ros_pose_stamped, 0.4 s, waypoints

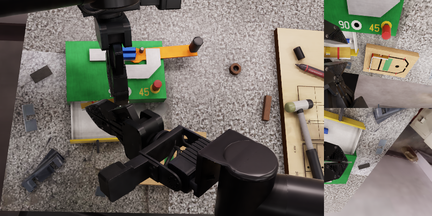R 317 105 100, 28 74 -61, 61 35 71, 2. L 359 71 98, -61 -36 -71, -61 -35 71, 33. Camera 142 55 866, 28 -9 -96, 30 -94 18
right_pose: {position: {x: 0.3167, y: 0.1048, z: 0.0999}, orientation: {x: -0.359, y: -0.822, z: -0.442, w: 0.020}}
right_gripper: {position: 0.0024}
left_pose: {position: {x: 0.3593, y: 0.0710, z: 0.0977}, orientation: {x: 0.799, y: -0.463, z: -0.190, w: 0.333}}
left_gripper: {position: 0.0333}

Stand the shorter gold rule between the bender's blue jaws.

right_pose: {position: {x: 0.3168, y: 0.1045, z: 0.1000}, orientation: {x: -0.360, y: -0.821, z: -0.442, w: 0.020}}
right_gripper: {position: 0.0000}
left_pose: {position: {x: 0.3887, y: 0.0915, z: 0.1342}, orientation: {x: 0.799, y: -0.464, z: -0.190, w: 0.333}}
left_gripper: {position: 0.0337}
